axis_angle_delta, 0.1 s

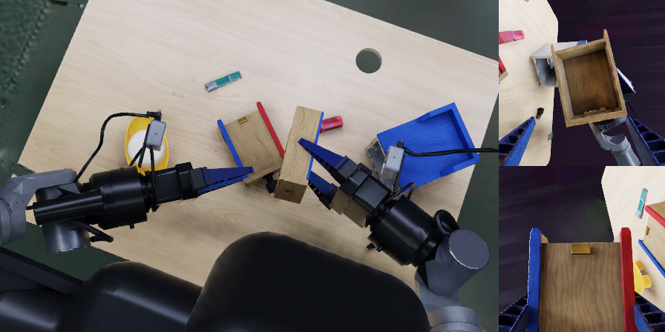R 324 12 182, 39 91 -11, -21 -3 -98, 88. L 261 90 185, 58 -80 -16, 4 -16 99, 98. Camera 118 24 1226, 15 6 -99, 35 -94 0

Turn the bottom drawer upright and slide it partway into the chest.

right position: 0.2 -0.1 0.1; rotation: 0.19 -0.52 -0.83 0.4; gripper: 4.7
left position: -0.1 -1.3 0.6; rotation: -0.69 0.59 0.41 6.0; gripper: 9.9
